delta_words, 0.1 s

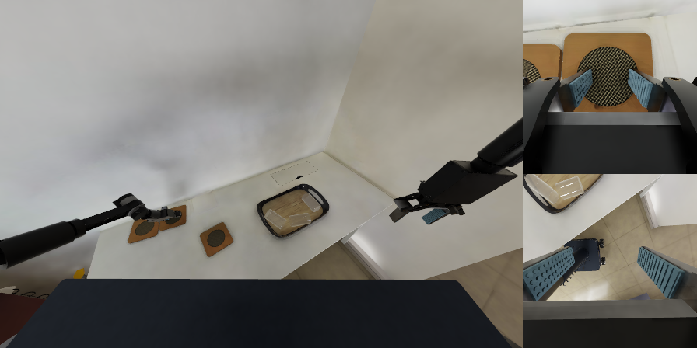R 432 392 224, -3 100 1, 100 3 -5, 84. L -557 821 496, -18 86 48, 94 0 34, 55. Base. Camera 844, 0 68 74, 100 0 0

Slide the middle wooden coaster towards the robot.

R right 0 L right 4 up 2 near 3 tipaway 0 close 1
